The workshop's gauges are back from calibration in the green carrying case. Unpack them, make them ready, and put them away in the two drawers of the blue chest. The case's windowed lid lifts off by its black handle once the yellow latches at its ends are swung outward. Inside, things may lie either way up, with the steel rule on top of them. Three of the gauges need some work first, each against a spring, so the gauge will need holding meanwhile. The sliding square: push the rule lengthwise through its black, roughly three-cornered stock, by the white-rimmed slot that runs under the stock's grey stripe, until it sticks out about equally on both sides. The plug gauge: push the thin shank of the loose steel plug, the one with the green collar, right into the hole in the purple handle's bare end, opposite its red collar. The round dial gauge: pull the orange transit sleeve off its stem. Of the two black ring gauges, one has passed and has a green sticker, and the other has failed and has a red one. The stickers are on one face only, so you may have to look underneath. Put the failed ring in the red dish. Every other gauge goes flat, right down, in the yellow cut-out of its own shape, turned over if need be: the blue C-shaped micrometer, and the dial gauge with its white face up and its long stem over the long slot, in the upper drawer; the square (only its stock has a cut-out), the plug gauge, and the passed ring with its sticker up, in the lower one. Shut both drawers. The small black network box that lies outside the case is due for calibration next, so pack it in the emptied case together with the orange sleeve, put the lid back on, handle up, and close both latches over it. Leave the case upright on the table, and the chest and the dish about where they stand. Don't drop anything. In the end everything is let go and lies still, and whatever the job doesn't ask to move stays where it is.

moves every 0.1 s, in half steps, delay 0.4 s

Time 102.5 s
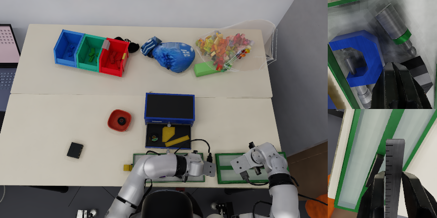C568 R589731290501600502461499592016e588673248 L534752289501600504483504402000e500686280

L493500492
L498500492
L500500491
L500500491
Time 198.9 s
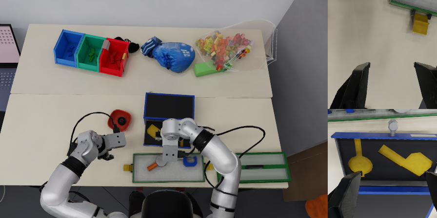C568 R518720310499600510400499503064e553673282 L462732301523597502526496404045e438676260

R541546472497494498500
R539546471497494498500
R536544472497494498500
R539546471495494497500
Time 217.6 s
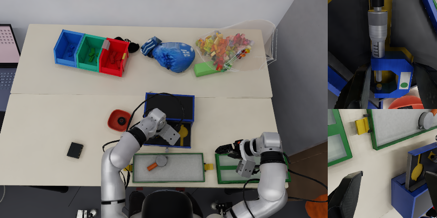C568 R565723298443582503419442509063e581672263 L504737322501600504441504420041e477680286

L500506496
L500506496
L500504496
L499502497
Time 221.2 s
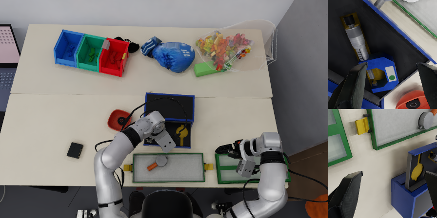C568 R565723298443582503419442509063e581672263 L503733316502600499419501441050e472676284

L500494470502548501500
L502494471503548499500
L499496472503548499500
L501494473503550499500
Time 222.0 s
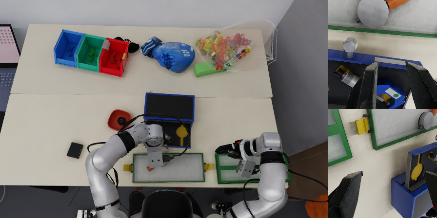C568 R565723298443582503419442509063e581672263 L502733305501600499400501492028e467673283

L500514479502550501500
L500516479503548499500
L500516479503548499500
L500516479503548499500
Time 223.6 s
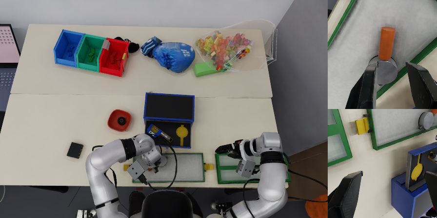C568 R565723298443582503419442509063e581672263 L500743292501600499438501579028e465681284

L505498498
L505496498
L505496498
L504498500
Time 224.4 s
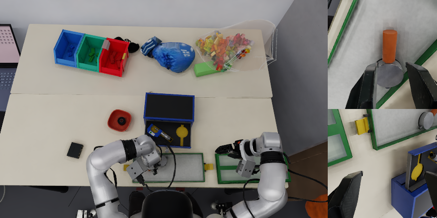C568 R565723298443582503419442509063e581672263 L500743291501600499445501583028e465682284

L500510500
L500520500
L502528501
L503528504
L502526505
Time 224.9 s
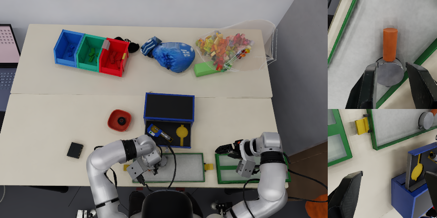C568 R565723298443582503419442509063e581672263 L501744291501600499445501584028e465683284

L501520507
L502518505
L503516504
L501516503
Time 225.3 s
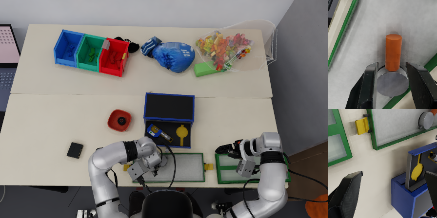C568 R565723298443582503419442509063e581672263 L501748290501600499446502584028e465686284

L501516503
L501512503
L501506503
hold
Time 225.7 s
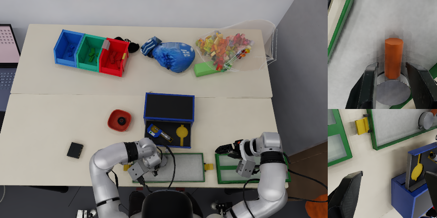C568 R565723298443582503419442509063e581672263 L501751290501600499446501584028e465688285

hold
hold
L499500502500500500473
L499500502500500500473
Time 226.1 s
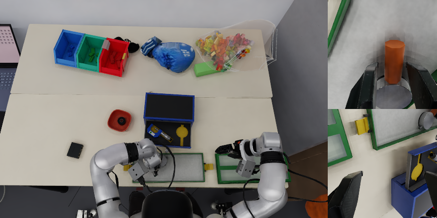C568 R565723298443582503419442509063e581672263 L501753290501600499446501584028e466689285

L500500500500500500485
L500500500500500500485
L500500500500500500485
hold
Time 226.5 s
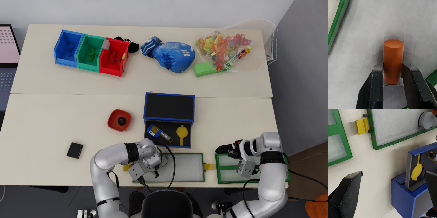C568 R565723298443582503419442509063e581672263 L501753291501600499446501584017e466689285

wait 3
R492498502499500506491 L500490500
R482494504498502512491 L499478502
R468490505497502526495 L494460499500498496490
R454486504496504537500 L490450494498496492490
R443482507496504544500 L480456487497488480490
R441480511498504545500 L474466481495484472490
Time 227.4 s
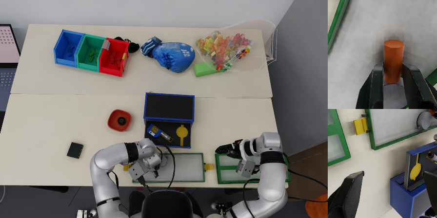C568 R564723298441581504420441509058e581672263 L501753291501600500446501584017e465689284

R441480511495502545500 L467474477494480465490
R441478511497502546500e489510519 L469474481495482463490
R444476510498502545500e489510517 L468474484496482461490
R448480508496504544500 L468472487496482461490
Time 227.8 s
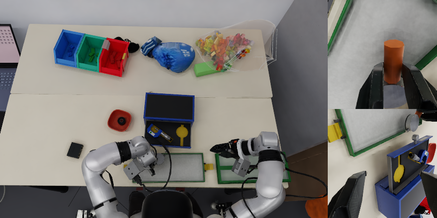C568 R556721298426568503433427512056e580674265 L497746291507600500441505580017e459685282

R446480507494502544500 L476470489496482461490
R443480507494502544500 L485466494496482461490
R444476510495502545500 L502462501494484460490
R444474510497502546500 L511458504492484461490
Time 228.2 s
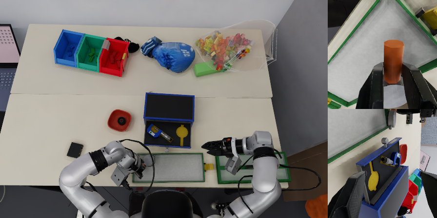C568 R545718300410544503457411515056e579676268 L489742287531595497431525569016e443685270

R445474508497500546500 L531454510491486458490
R445474508496500548500 L538450514490484460490
R445474508494500547500 L550446514487484457490
R446474511495502545500 L551444515486484456490
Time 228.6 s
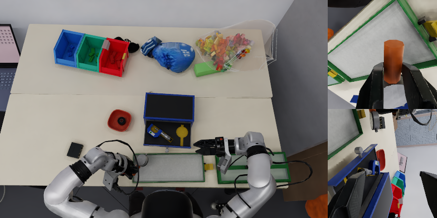C568 R537716301403523502477404519056e577680270 L487737286549587498431540561016e437683261

R449472513495502545500 L553442516484484455490
R450472511497502546500 L553442516484486455490
R469480510499502531500e490536506 L553440516482486454490
R489484508500504516500e501524498 L553440516482488454490
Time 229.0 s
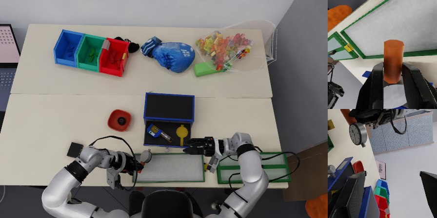C568 R525713301400495500505403523056e574686274 L493728288569572498438560551016e436683260

R499488506502502505500 L535456510488492468490e504518509
R499492502 L532460508488494473490e504518509
L529460509489494474490
L533456511490494472490
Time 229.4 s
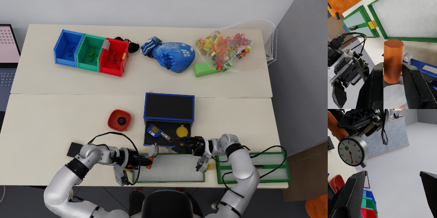C568 R519711302403476501523406525056e571691276 L501721291583556498450576542016e437684261

L520468509493494480490
L518472505492496482490
Re505512496 L516474504494496483490
Re506512494 L518474505494498483490
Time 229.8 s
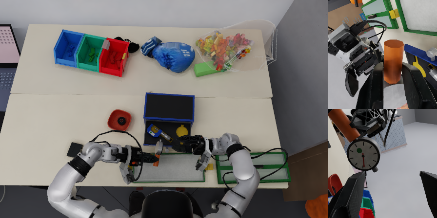C568 R519710303403476502524406524056e572692276 L506715292590543498461585534016e438687263

L516474504494498483490
R500496500 L516474504494498483490
L516474504494498483490
L516476504493498484490
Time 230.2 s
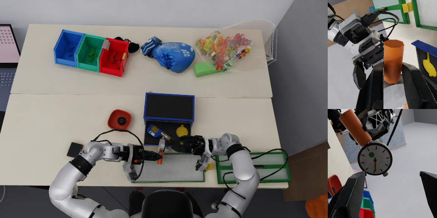C568 R519710303403475502525406525056e572693275 L509712293594535498467589530017e438688264

L510480503495498488490
L505484503498498492490
L503488499498498495490
L503490499
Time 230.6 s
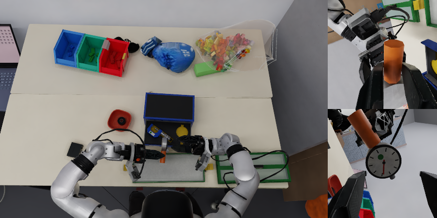C568 R519710303403475501525406524056e572694275 L511710294596529498473592528016e439689265

L502490501
L503490499
L501492498
L501494498
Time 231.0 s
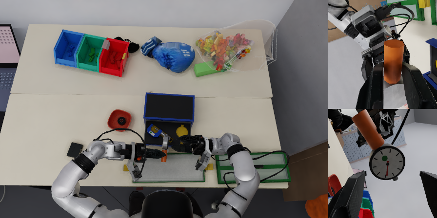C568 R519709303403475502525406524056e572694275 L512709294597526499475593526016e439689265

hold
hold
hold
hold
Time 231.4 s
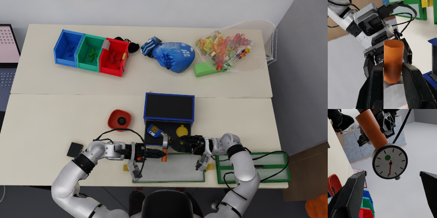C568 R519710303403475502525406524056e572694275 L512708294597525499476594525016e439689265

hold
R496498500499502493500
R491496500499504486500
R486490501496510475500
R478490499495512468500
R473492499494512474500
R466498499493510480500
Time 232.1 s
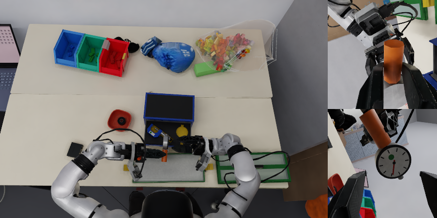C568 R519710303402478502522405524056e573693274 L512708294597524499477594526016e439689265

R470502501494506490500
R475500504497504496500
R484500505
R489498503
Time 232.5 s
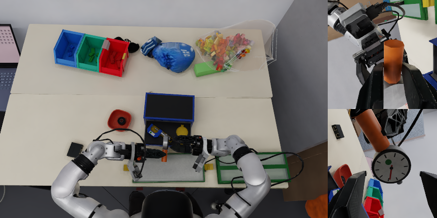C568 R515708302400497508505403525056e577685272 L512708294597524499477594526016e439689265

R495496502500500500460
R495496502500500500460
R496498500500500500460
R497498501500500500460
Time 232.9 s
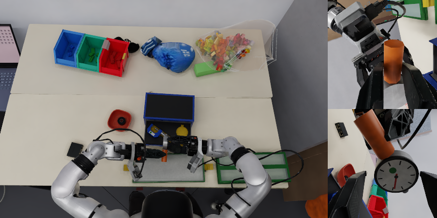C568 R513709303401499510504404526056e577684272 L512708294597524499477594526016e439689265

R497498501500500500460
R498498503 L501498498
R497498505 L502500497
R498496512 L501502487
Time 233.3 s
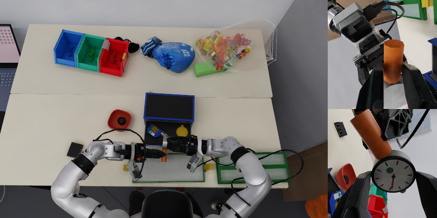C568 R512708303401499511504404526044e576683272 L512708294597525499476594525016e439689265

R499494518 L500504479
R502490522 L500504475
R505490521 L504504477500506500490
R506488526503506504490 L504506472497508501490
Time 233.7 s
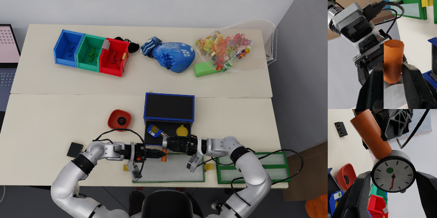C568 R512708303401499510503404526044e576683272 L512708294597525500476594525016e439689265

R508488532504508505490 L502508467496510503490
R507486536504510505490 L502510460496512503490
R511484538505512503490 L503510458496514503490
R514484537507514504490 L504510459496514503490
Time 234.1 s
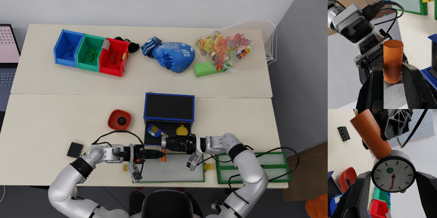C568 R511708303400500506502404528044e574684274 L511708294597523505476594526016e438689263

R514486537507516504490 L504512459495516504490
R515488536509518505490 L504514459494518503490
R514488537509518505490 L504514459494518503490
R514488537509518505490 L504514459494518503490
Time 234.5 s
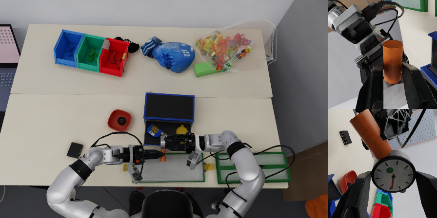C568 R511708303400500502500405530044e572685275 L511707294597523508476594526017e437688261

R515490536510518503490 L506514460493518505490
R515488536510518503490 L504514459493518505490
R515490536510518503490 L504514459493518505490
R515488538510518503490 L505514457493518505490
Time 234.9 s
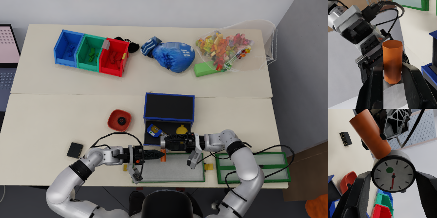C568 R511708303400500501500405531044e572685276 L511707294597522508477593527017e437688261

R514488540510518503490 L505516455493518505490
R516486545510518503490 L505518450493518505490
R515484552510520503490 L503520445493518505490
R518484551510520503490 L503518445493520505490
R519484549510522506490 L505516446493522505490
R520484550511524504490 L507518447492522507490
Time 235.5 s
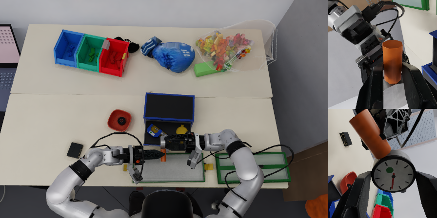C568 R511708303400500500500405531044e572685276 L511707294597522509477593527017e437688261

R520484550511526504490 L507518447492522507490
R520484550511526504490 L507518447490522506490
R520484550511526504490 L506518448490524506490
R520484550513526505490 L506520448490524506490
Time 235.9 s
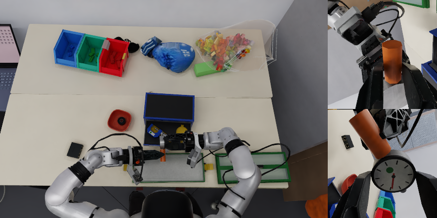C568 R510708303400501498499405532044e570685277 L511707294597521511477593527017e436688260

R520484550513526505490 L506520448490524506490
R521484548513524505490 L507518447490522506490
R518486542511522504490 L505516455493518505490
R503492502 L496512500
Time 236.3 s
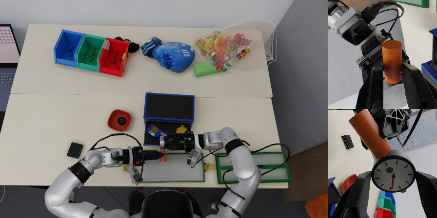C568 R510708303400501498499405533044e570685277 L511707294597521511476593527017e436688260

R502494505 L496512495
R502494508 L497510494
R502494513 L497508489
R499492513 L498508487
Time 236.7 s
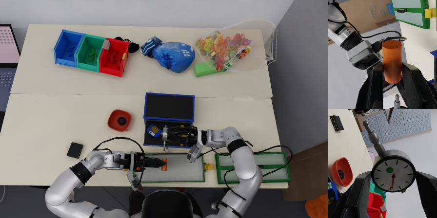C568 R513707310400499510503404526044e571685276 L512709287597523499478594526017e436688260

R501494510 L499504490
R502496505 L501500494
hold
hold
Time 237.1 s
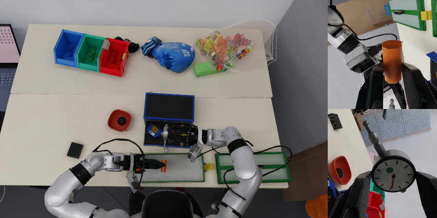C568 R513706312401499511504403526044e571685276 L511710286597524499477594525017e436688259

hold
hold
R510500503 L488500498499500502490
R519500506499498497490 L476500494
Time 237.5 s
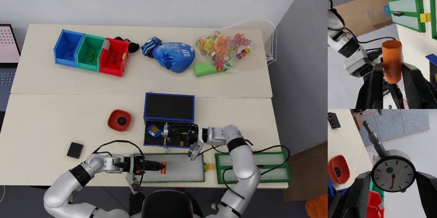C568 R513706312401498511505404526044e570685277 L512710285597524499477594526017e435688258

R523508508498500483490 L472514496497500519490
R521522507494500469490 L476526503494498531490
R518530508490502460490 L478536506492496539490
R517532510489504457490 L476540507490494543490
R516534509487504457490 L477542508489494544490
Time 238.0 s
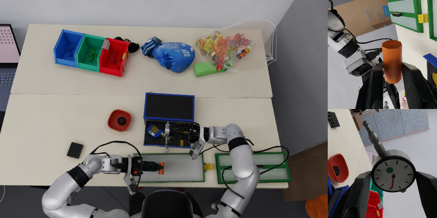C568 R515705313401499510503403526044e569685277 L509711284596526499475593525017e435687257

R516536509487504457490 L477542508489492544490
R517538510486504456490 L478542506490492543490
R518536512488506455490 L477542505492492544490
R520534513488506455490e497486496 L478542506492492544490
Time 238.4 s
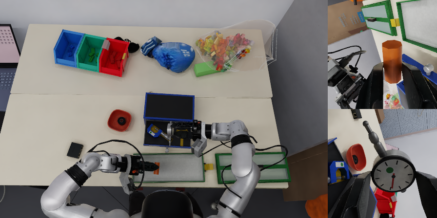C568 R518708315403522510482406529044e568681278 L505717285588548500453585523017e435685258

R520536513491508454490e503488495 L478542506492490544490
R517528511491508458490 L479542505492490544490
R517530511492508457490 L478542506494490544490
R518528512492508457490 L477542505494490544490
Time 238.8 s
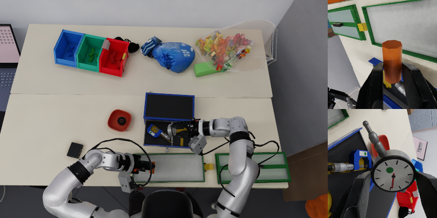C568 R520713316412547509458416535044e564676279 L501724287571570502431570517017e437684260

R519534511491508454490 L477540505495488545490
R521532512492508452490e486496504 L477540505495488545490
R523534513492510452490e488500505 L477540505498488545490
R522528514493508455490 L474540506498488545490
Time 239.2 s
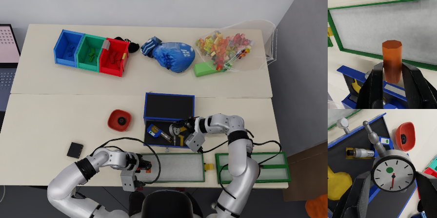C568 R523718317429570509438433540044e563673278 L497732288547588502412546511017e439684265

R523530513494508453490 L473540508500490546490
R523526513496508454490 L476544510501492539490e527526529
R525524516497510452490 L479548513503492531490
R528528515495512451490 L486546513505494519490
